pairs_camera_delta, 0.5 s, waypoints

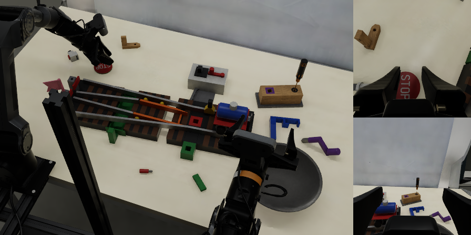R 191 23 866, 38 -73 57, 93 27 -26, 99. L -225 -198 1326, 61 38 70, 28 72 -64, 36. Camera 960, 0 -63 -78

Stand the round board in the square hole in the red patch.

R: position x=+0 y=+0 z=+0 | L: position x=-7 y=-16 z=-3 rotation rx=-2.1 ry=-17.2 rz=-17.1 grip=-1
